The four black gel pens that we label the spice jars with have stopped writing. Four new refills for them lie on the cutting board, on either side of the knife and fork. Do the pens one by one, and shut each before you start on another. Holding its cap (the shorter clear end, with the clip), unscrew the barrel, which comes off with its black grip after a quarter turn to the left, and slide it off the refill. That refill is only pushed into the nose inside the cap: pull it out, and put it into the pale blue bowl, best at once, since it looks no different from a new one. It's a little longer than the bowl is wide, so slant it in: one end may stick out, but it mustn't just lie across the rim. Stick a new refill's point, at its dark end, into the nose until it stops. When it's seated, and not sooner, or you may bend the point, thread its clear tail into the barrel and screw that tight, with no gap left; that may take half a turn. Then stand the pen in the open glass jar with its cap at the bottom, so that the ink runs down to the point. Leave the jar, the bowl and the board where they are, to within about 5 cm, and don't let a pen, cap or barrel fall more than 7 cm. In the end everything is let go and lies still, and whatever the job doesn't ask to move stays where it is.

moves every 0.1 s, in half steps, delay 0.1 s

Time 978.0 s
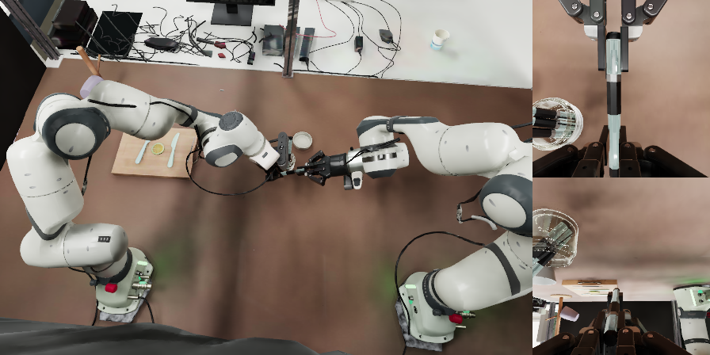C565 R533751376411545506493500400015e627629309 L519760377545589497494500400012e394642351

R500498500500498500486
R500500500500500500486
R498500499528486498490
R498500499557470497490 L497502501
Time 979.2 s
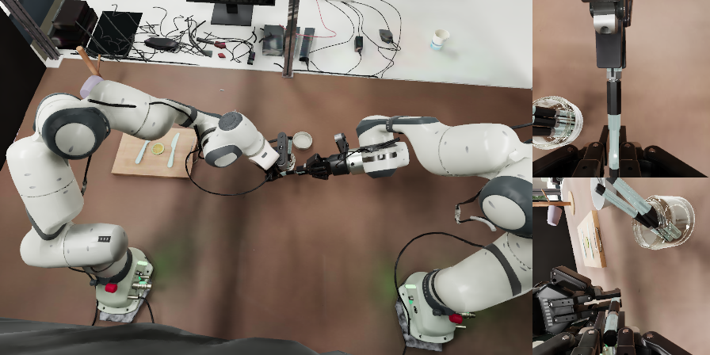C565 R533751377411545506545589490015e626628308 L518760377545589497494500400012e394642351

R501502498542478496490 L486506502
R501502498509496500490 L476510504
R502502496 L458520504
L448524501
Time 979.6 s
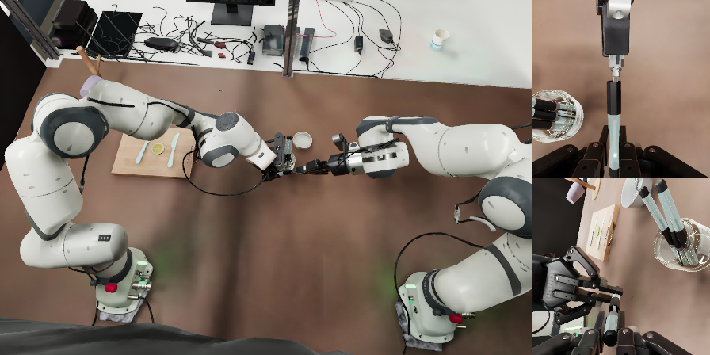C565 R533751377411545506546587520015e626628308 L515762378545589497494500400012e392642352

L439528501
L437528500
L437530500
L438530498
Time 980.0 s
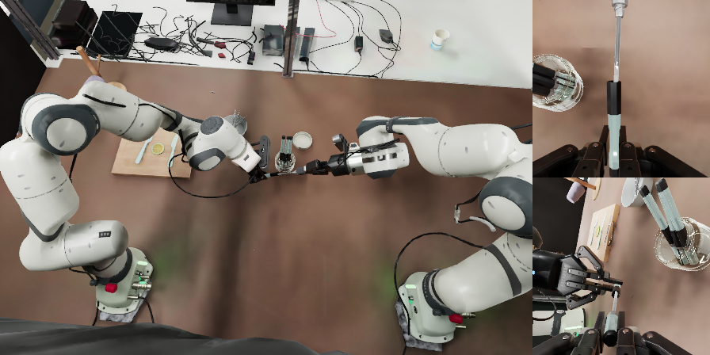C565 R533751376411545506545587520015e626628308 L504768379545589497494500400012e388642352

L437530500503502513490
L437532500502502528490
L444532501504500538490
L450534502505500540490
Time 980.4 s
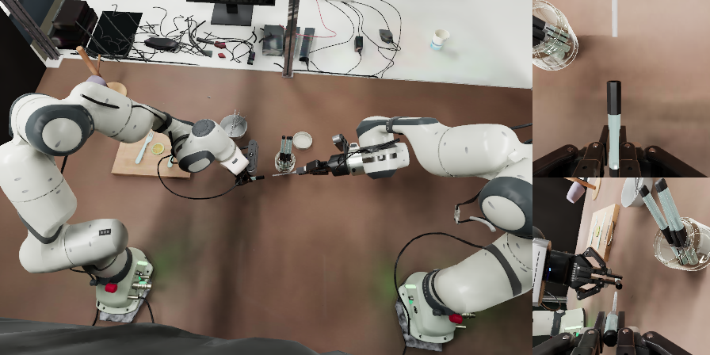C565 R533751376411545506545587520015e626628308 L490775379537593497493500400012e385640350

L470524501502500523490
L474520503501500521490
L465526503502500523490
L466528501503500526490
